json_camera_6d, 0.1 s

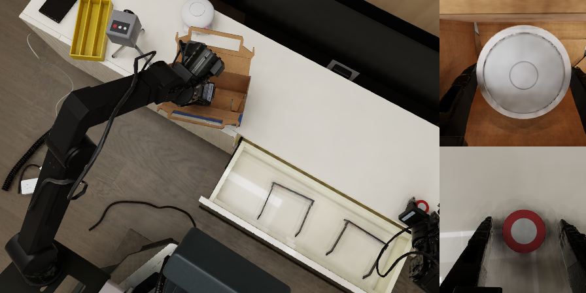R 534 160 843, 43 -47 77, 82 57 -11, 60. L -61 -147 817, 8 -19 98, 98 21 -4, 81. Camera 869, 0 -18 -98
{"right": {"position": [0.534, 0.160, 0.843], "rotation": [0.391, -0.677, -0.623, 0.815, 0.569, -0.106], "gripper": 0.060}, "left": {"position": [-0.061, -0.147, 0.817], "rotation": [0.195, -0.960, -0.203, 0.977, 0.208, -0.043], "gripper": 0.081}}

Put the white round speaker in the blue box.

{"right": {"position": [0.532, 0.160, 0.845], "rotation": [0.392, -0.681, -0.618, 0.818, 0.566, -0.105], "gripper": 0.060}, "left": {"position": [-0.062, -0.146, 0.827], "rotation": [0.190, -0.966, -0.176, 0.979, 0.200, -0.041], "gripper": 0.066}}
